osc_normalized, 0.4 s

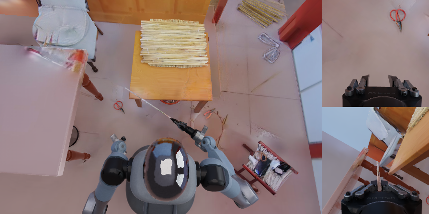R 325 -46 535, 51 86 2, 44 -24 -87, 8. L 190 357 268, 28 21 -94, 60 -80 1, 45. Camera 48 17 1706, 29 2 -96, 6 -100 0

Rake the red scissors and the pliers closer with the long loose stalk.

[0.040, 0.126, 0.020, 0.030, 0.314, 0.117, 1.00, -0.006, 0.005, -0.010, 0.006, 0.013, 0.008, 0.16]
